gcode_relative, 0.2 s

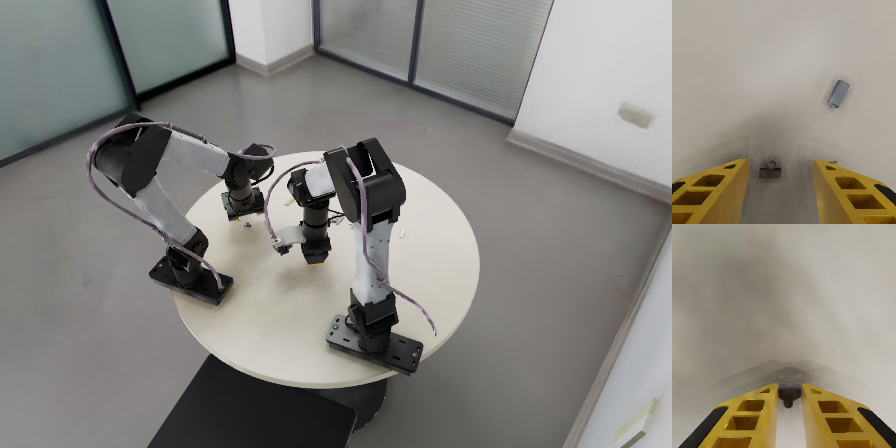R 168 -11 23, -3 8 -100, 82 58 3, 14. L 236 211 34, 33 19 -92, 62 -78 7, 42. Camera -507 -349 877, 66 27 -70, 38 -93 0

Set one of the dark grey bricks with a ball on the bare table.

T1 G91 G1 X-1.1 Y-1.5 Z-4.2 A-0.6 B0.7 C0.0 S8.8
T2 G91 G1 X0.0 Y0.0 Z0.0 A0.0 B0.0 C0.0 S41.3
